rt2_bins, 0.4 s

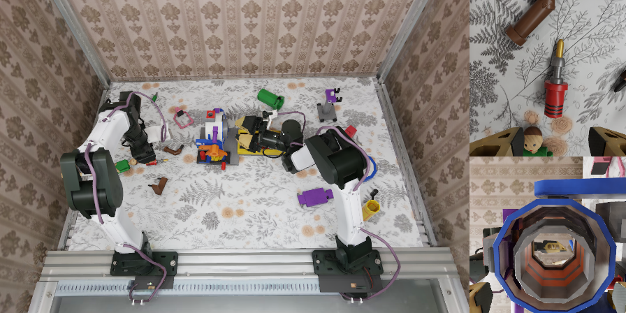R 406 12 118, 33 95 2, 1 2 -100, 78. L 346 320 91, 8 -4 -100, -93 -37 -6, 43. Camera -158 1 948, 49 3 -87, 0 -100 -3

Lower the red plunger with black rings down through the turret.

0 128 128 128 128 128 128 37 128 134 119 130 133 120 136
